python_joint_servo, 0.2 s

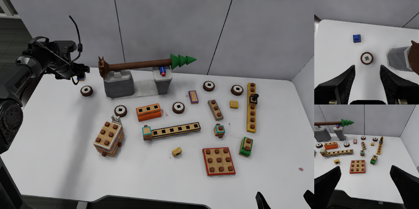R joints -4 0 -25 14 57 -14, 118 -274 240, 90 13 -42, 13 -99 -2, 100. L joints 6 116 -95 1 47 -3, 502 360 139, 43 6 -90, 15 -99 0, 52. Camera 13 -10 697, 57 6 -82, 11 -99 0
right.servo_j([-0.078, 0.007, -0.431, 0.251, 0.990, -0.252])
right.gripper.move(0.100)
left.servo_j([0.105, 2.017, -1.655, 0.009, 0.817, -0.050])
left.gripper.move(0.052)

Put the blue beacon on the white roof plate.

left.servo_j([0.147, 2.129, -1.764, 0.004, 0.754, -0.040])
left.gripper.move(0.051)
